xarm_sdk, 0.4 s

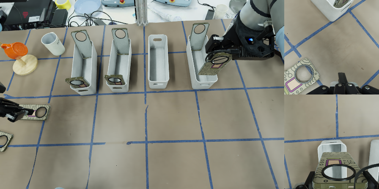R 554 -269 254, 12 2 -99, 4 100 3, 78. L 415 436 154, 16 -31 -94, -60 -78 16, 0. Camera 224 -14 693, 42 4 -91, -2 -100 -5
right.set_servo_cartesian([553.6, -268.7, 253.9, 178.4, 6.8, 177.2])
right.set_gripper_position(754)
left.set_servo_cartesian([415.4, 436.5, 154.1, 170.6, -18.3, -34.5])
left.set_gripper_position(3)

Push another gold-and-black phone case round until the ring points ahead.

right.set_servo_cartesian([555.2, -276.2, 253.9, 179.9, 8.3, 180.0])
right.set_gripper_position(372)
left.set_servo_cartesian([386.7, 605.5, 109.5, 174.5, -6.9, -14.6])
left.set_gripper_position(0)
